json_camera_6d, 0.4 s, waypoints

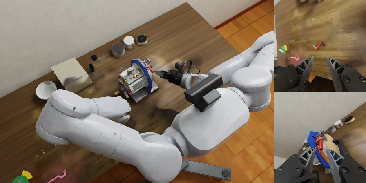R 100 -102 1060, -80 -31 52, 57 -9 82, 25. L -183 184 1008, -44 42 80, 79 -25 56, 33. Camera 1134, 0 -42 -91
{"right": {"position": [0.100, -0.102, 1.060], "rotation": [0.204, -0.948, -0.246, 0.570, -0.089, 0.817], "gripper": 0.025}, "left": {"position": [-0.183, 0.184, 1.008], "rotation": [-0.435, -0.873, 0.222, 0.788, -0.249, 0.563], "gripper": 0.033}}

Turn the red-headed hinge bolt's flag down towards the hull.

{"right": {"position": [0.100, -0.101, 1.061], "rotation": [0.202, -0.948, -0.244, 0.570, -0.089, 0.817], "gripper": 0.026}, "left": {"position": [-0.248, 0.278, 1.005], "rotation": [-0.863, -0.478, -0.162, 0.276, -0.716, 0.641], "gripper": 0.034}}
